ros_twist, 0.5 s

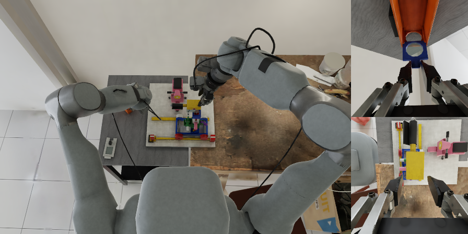R 468 -76 319, 3 23 -97, 100 -3 3, 45. L 627 305 89, 50 49 -72, -70 71 -1, 15. Camera -7 4 1229, 40 2 -91, 1 -100 -1

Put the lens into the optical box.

right_twist: {linear: {x: 0.000, y: 0.000, z: 0.000}, angular: {x: 0.00, y: 0.00, z: 0.00}}
right_gripper: {position: 0.045}
left_twist: {linear: {x: 0.001, y: -0.002, z: -0.023}, angular: {x: 0.01, y: 0.02, z: -0.02}}
left_gripper: {position: 0.000}
